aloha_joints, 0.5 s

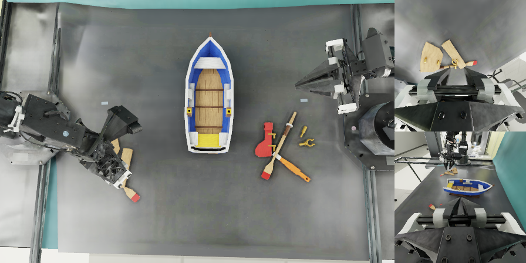R joints -59 -36 72 87 60 -123, 72 -212 175, -13 93 -34, 99 14 2, 2. L joints -16 -10 52 -18 40 -55, -114 229 55, -24 -9 -97, -60 -77 22, 36. Camera -149 -8 816, 18 3 -98, 2 -100 -3
[-0.288, -0.167, 0.910, -0.310, 0.700, -0.956, 0.46, -1.026, -0.627, 1.262, 1.514, 1.052, -2.139, 0.03]

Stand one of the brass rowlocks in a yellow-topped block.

[-0.266, -0.136, 0.949, -0.369, 0.628, -0.882, 0.46, -1.026, -0.627, 1.262, 1.514, 1.052, -2.139, 0.04]
